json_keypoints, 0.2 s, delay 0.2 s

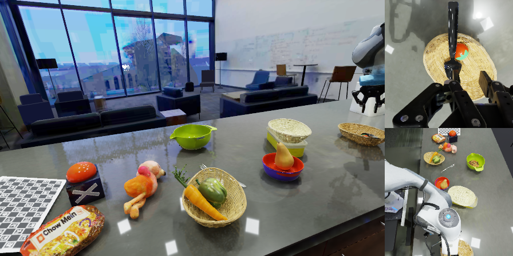R 476 -394 173, 1 -20 -98, 82 57 -11, 34. Camera 2 608 421, 88 -31 -35, -35 -93 -5
{"arm": {"points": [473.8, -369.6, 290.8, 453.6, -409.4, 176.2, 497.5, -378.9, 170.5]}}

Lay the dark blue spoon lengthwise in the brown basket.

{"arm": {"points": [412.2, -352.8, 301.5, 402.7, -388.3, 184.2, 447.3, -358.4, 183.8]}}
